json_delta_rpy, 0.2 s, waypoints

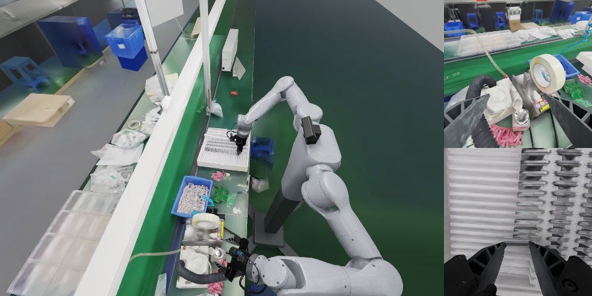R 318 -242 86, 9 18 -98, 2 -98 -17, 31. L 354 406 289, 74 -30 -60, -36 -93 1, 78. Camera 331 566 1117, 8 -63 -77, -99 -12 0

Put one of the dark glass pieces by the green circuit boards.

{"right": {"position": {"x": 0.1, "y": -1.2, "z": 5.9}, "grip": 0.20}}
